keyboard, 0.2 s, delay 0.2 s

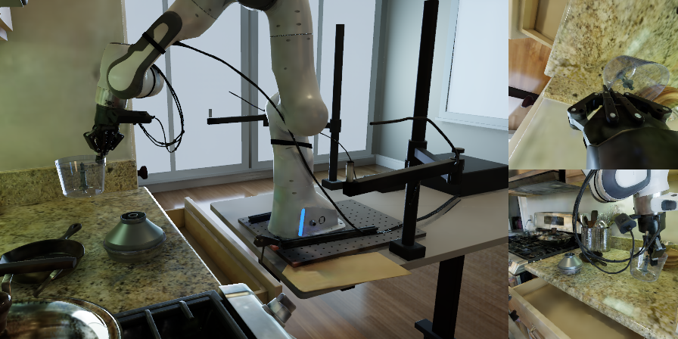R -461 280 1217, -27 96 2, -52 -13 -85, 5. Camera 416, 0 25 97, 100 0 0

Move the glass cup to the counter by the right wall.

> f8 x5
